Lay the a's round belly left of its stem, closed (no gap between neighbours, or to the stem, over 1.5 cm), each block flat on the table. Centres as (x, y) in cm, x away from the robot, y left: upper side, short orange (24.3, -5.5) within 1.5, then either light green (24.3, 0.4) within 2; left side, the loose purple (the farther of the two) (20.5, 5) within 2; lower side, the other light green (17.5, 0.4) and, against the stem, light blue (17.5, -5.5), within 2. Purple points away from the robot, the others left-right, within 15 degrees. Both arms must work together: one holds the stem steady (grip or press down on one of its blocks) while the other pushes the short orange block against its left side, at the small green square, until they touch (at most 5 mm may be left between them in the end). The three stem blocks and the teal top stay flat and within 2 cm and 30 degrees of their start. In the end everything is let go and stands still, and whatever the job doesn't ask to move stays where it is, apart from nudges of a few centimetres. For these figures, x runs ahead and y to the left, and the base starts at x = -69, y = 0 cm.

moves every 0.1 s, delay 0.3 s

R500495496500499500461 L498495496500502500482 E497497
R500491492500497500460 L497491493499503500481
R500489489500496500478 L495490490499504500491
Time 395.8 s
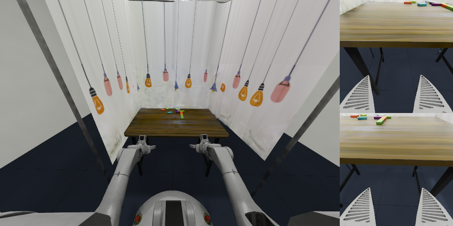C527 R561666408501565576600500499118e551606262 L452667409503565576600499497119e435606263 E500527

R499490488500496500500 L495490490499504500500
R499490489500497500500 L494490490498504501500
R499491489500497500500 L495490490498504501500
R499490488500496500500 L495489491499504500500
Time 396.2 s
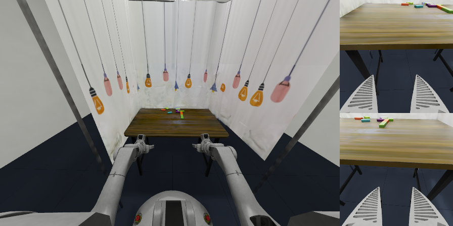C527 R561661405497564577600500503077e553607260 L451663406507566575600499492099e432606261 E500527

R499492489500496500500 L496490492499503500500
R500491490500497500464 L496491491499503500485
R500490489500496500464 L498489491498503500485
R499489489500496500481 L496489490498503501492
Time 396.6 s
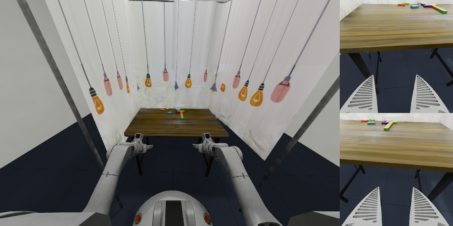C527 R560657402494564577600500508077e556608256 L449659403510567574599500487099e427605261 E500527

R500490489500496500500 L497487492498503501500
R499490489500496501500 L497487492498503500500
R500490489500495500500 L497487492499503500500
R499490489500495500500 L497487492499504501500
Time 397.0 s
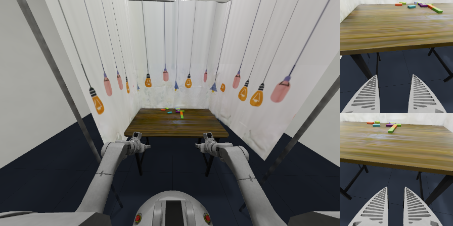C527 R560653398490564577599500513040e560608254 L449655399513569571598500482083e423604260 E500527

R500491490500496500500 L498490492498503501500
R499491490500496500475 L498489493498502501488
R497491490500496500475 L500486493498502500488
R497491491500495500487 L501485493497502500494
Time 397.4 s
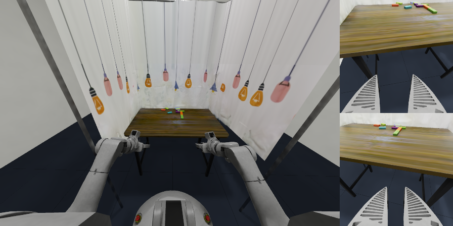C527 R559648394485563576598500519040e565608252 L448651396515571569598500478083e419602261 E500527

R497491491500495500500 L500486493497502501500
R499490491500495500500 L492486493496501503500e448463513
R497490490500495500500 L490484492496501504500e455463515
R498491490499495500500 L490482492496501504500e462465514
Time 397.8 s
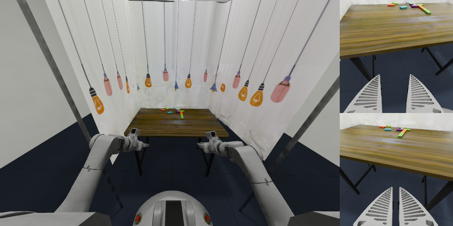C527 R558644391480563575597500525013e569608250 L451646393519572567597498475070e411597263 E500527

R498493492499495500500 L490484495498500504500e473473511
R498493494500495500494 L492484499498499503500
R496492495500495500494 L500486499497499502500
R496492494500495500500 L503485499497499502500
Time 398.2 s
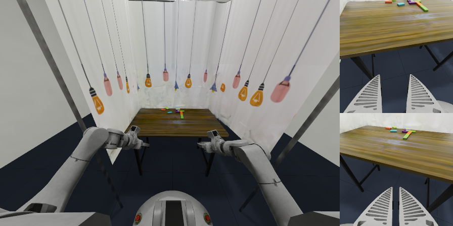C527 R557641388475563573595500532013e574607250 L450641389518576563596499473070e399588268 E500527

R496492494500495500500 L503485499497499502500e492482519
R496491495500495500500e518495501 L502485499496499502500e493481520
R496492495500495500500e519494501 L500483501497498502500
R500491496501495498500 L501483502497498502500
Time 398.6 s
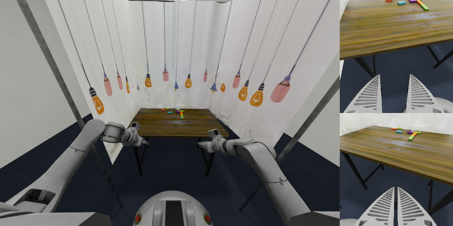C527 R555638386471563572593500538004e579606250 L452637388517579559596499474070e396582273 E500527

R499492498501496499500 L498486503498498502500e473444516
R496493497500495500500 L490481510500495503500
R495493497500495500500 L500482508499495501500
R496493499500495500500 L498478511499495501500
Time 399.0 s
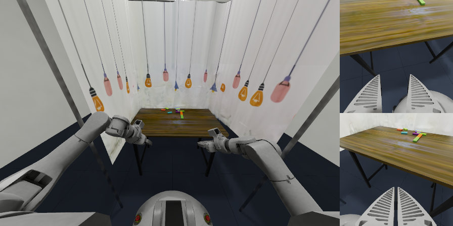C527 R554636384466563569590500544004e585604250 L455633385515583553597499474070e390566282 E500527

R495494499500495500500 L498476514500495502500e497445521
R496495499500496500500 L500477514501496501500e500452519
R496495499500496500500 L500472517502496500500
R495496498500496500500e512494503 L503477513501497500500
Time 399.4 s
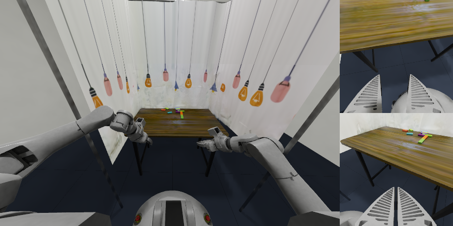C527 R552634383461564567586500550004e589603251 L458633382511587547598499478070e386547290 E500527

R496496499500496500500 L504485509500497501500e506471513
R499498500500497499500 L505484510
R497498499 L505481512502498500500
R496498499 L503491505e504482506
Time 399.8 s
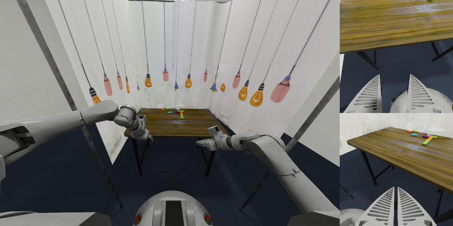C527 R550632382458564565584501554004e592601252 L459629384509588546598500481070e387535296 E500527

R495498499500497500511 L501491506
R494498498500496500511e510494503 L501491506
R495497499500495500508 L501496501
R497497501500496500500 Le501489501
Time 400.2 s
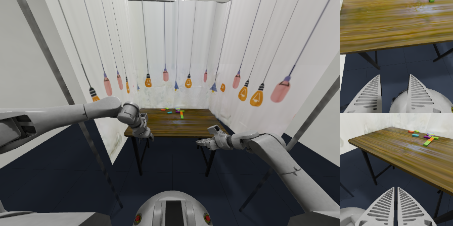C527 R550631382457564563582500557008e594600254 L460626386507588547599501483070e389528299 E500527

R496497500500496500500 Le502487502
R494498499500496500500 L501492506
R494498500500496500500
R494497500500496500500 L499504497
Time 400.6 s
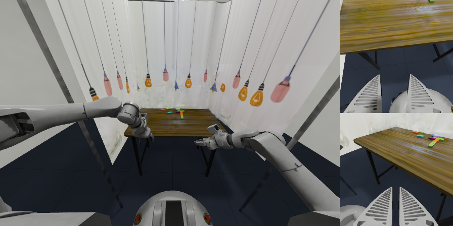C527 R548631382453564561579500561014e597598255 L460625387508588547599500483070e389526299 E500527

R495497500500496500500 L499503498
R495497499499496500500 Le503486503
R496498500499497500500 Le503485503
R498498500 L501490507
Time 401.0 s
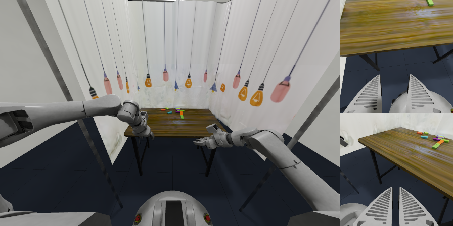C527 R546630382450564559576500565014e599596256 L460625387508588547599500484070e390524299 E500527

Re505497500
R498499499 L500505496
L499504497
hold
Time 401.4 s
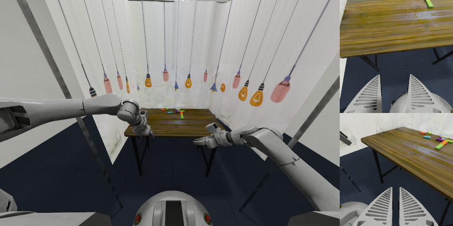C527 R545629382448565556574501567014e600595258 L461624388508587548599500484070e390521300 E500527

hold
hold
B505499500
B510498500
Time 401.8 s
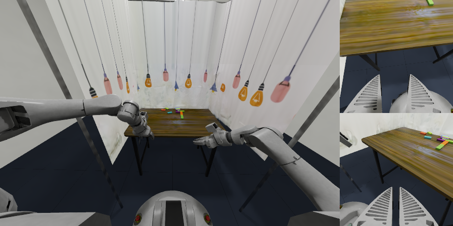C527 R545629382449565556574500567014e601594258 L460625387508588547599500484070e390521300 E500527

B515497500
B519496500
B521495500
B521494500
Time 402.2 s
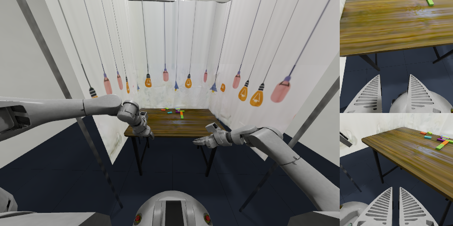C527 R545629383449565556574500567014e601594259 L460625387508588547599500484070e390520301 E500527

B522494500
B522494500
B522494500
B522494500
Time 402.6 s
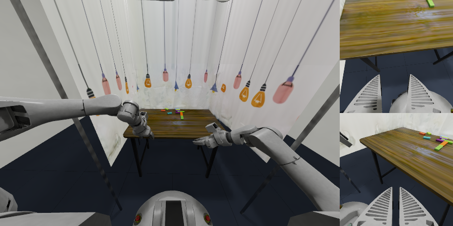C527 R547625385447565555573500569014e606590263 L463620388507588548599500485070e394516300 E500527

B522494500
B522493500
B522493500
B522493500
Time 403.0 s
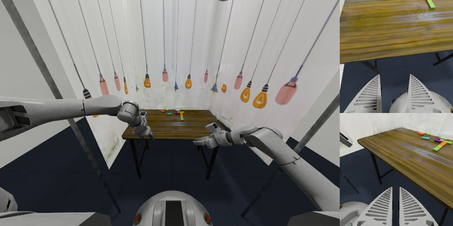C527 R545627385447565555572500569014e605593263 L461623388506588548599500486070e393519300 E500527

B522493500
B522494500
B521494500
B521494500
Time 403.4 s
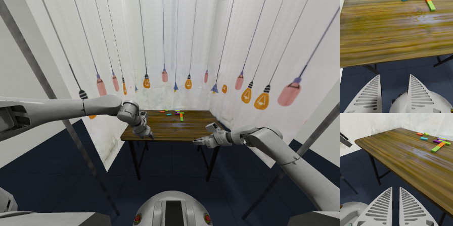C527 R544627386447565555573500569014e603593263 L460623389507588548599500486070e391519301 E500527

B521494500
B522494500
B522493500
B522493500
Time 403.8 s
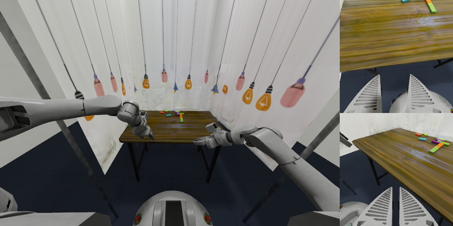C527 R545630385447565555572500569014e605595263 L461626388506588548599500486070e393521299 E500527

B522493500
B522493500
B522494500
B522494500
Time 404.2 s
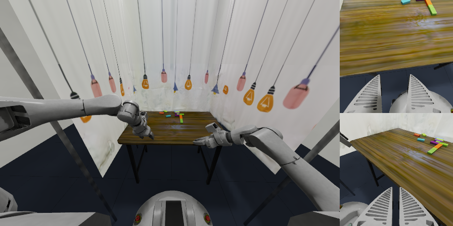C526 R546626386448565555573500568014e604591263 L461621390507588547599500485070e393517302 E500527

B522494500
B522494500
B522493500
B522493500
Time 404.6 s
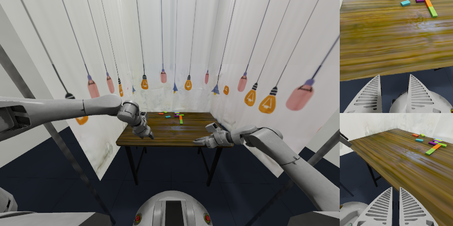C526 R547625388448565555573500569014e605590265 L462620391507588548599500485070e394516303 E500527

B522493500
B522494500
B522494500
B522494500
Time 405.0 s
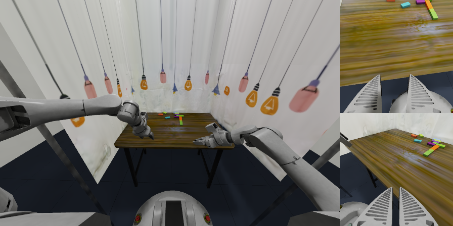C527 R545626387447565555572500569014e604591265 L460622390506588548599500486070e392517301 E500527

B522494500
B522493500
B521493500
B521493500
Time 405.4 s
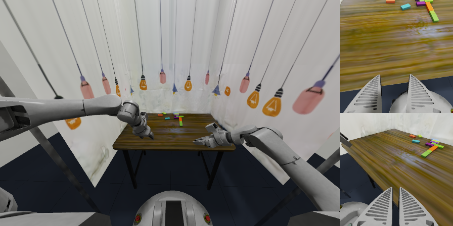C527 R548623386448565556573500568014e606588263 L464619389507588547599500485070e395514301 E500527

B521493500
B522494500
B522494500
B522494500
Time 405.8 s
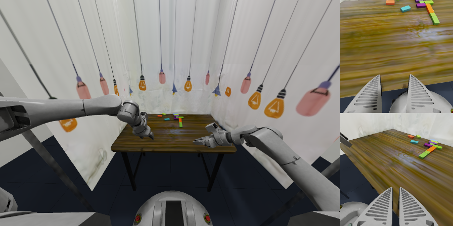C527 R547626386447565555573500569014e606592264 L463622390507588548599500486070e395518301 E500527

B522494500
B522494500
B522493500
B522493500
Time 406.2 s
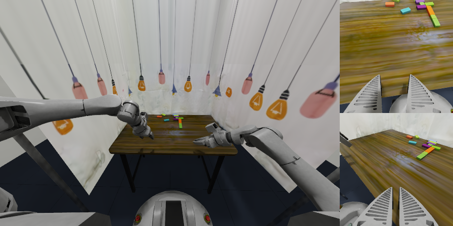C527 R547626387447565555572500569014e606591265 L462621390506588548599500486070e394517301 E500527

B522493500
B522493500
B522494500
B522494500
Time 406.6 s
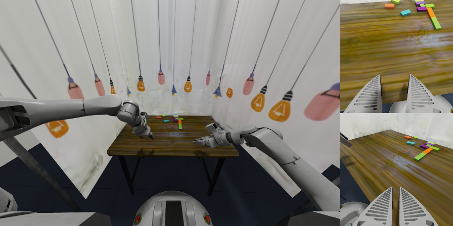C527 R545627386447565555573500569014e604592264 L461623389507588548599500486070e392518301 E500527

B522494500
B522494500
B522494500
B522493500
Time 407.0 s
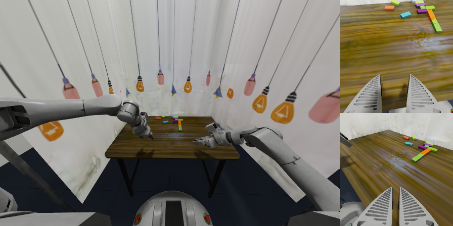C527 R547626385448565556573500568014e605591262 L462622388507588547599500485070e393517301 E500527

B522493500
B521493500
B521493500
B521494500
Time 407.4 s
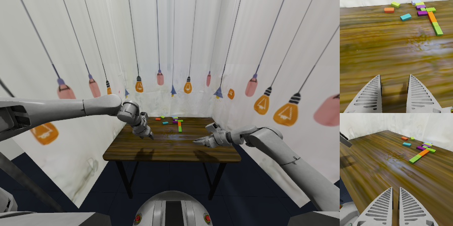C527 R546624382447565555572500569014e606590260 L462620385506588548599500486070e394516296 E500527

B522494500
B522494500
B522494500
B522494500
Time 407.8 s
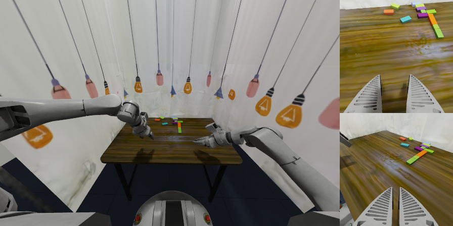C527 R546629385448565555573500569014e605594263 L462625389507588548599500485070e393520301 E500527

B522493500
B522493500
B522493500
B522493500
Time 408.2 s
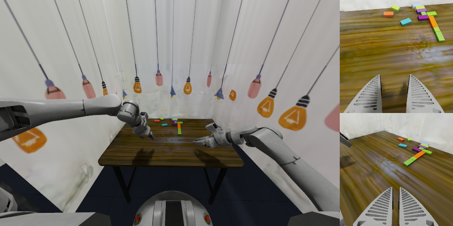C527 R544629386447565555573500569014e603594263 L459625389507588548599500486070e391520301 E500527

B522494500
B522494500
B522494500
B522494500
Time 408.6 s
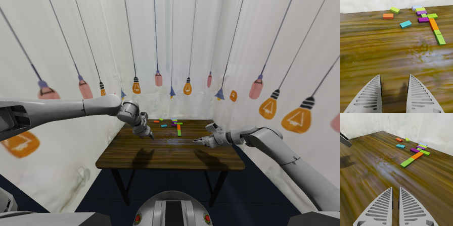C527 R547630387447565555572500569014e607595264 L463625389506588548599500486070e395521301 E500527

B522494500
B522493500
B522493500
B522493500
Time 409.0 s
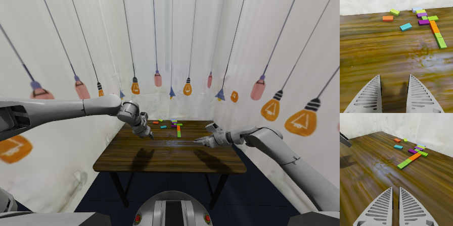C528 R547629386447565554572500570014e607595265 L462625388506588548599500487070e395521299 E500527

B522493500
B521494500
B521494500
B521494500
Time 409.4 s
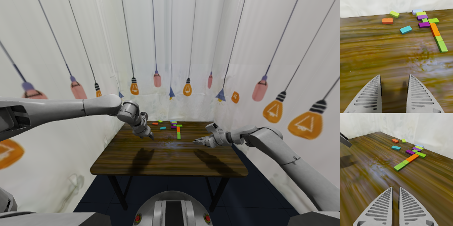C527 R541629386447565555572500569014e600594264 L456625389507588548599500486070e388520301 E500527

B522494500
B522493500
B522493500
B522493500
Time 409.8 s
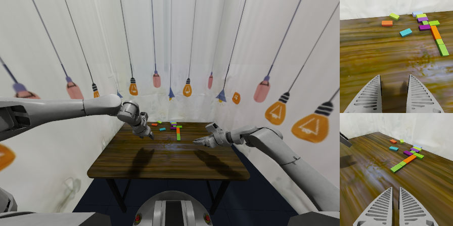C527 R546628386447565555573500569014e605593263 L462623389507588548599500486070e393519301 E500527

B522494500
B522494500
B522494500
B522494500
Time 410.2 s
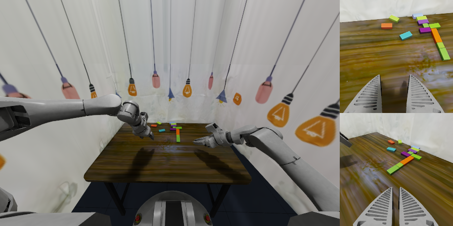C527 R549627383448565555573500569014e608592260 L465622386507588548599500485070e396518298 E500527

B522493500
B522493500
B522493500
B522493500
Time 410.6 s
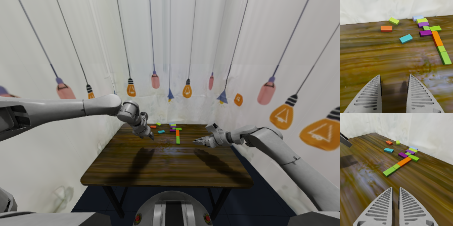C526 R546626387447565555572500569014e606591265 L462621390506588548599500486070e394517301 E500527

B522494500
B522494500
B522494500
B522494500
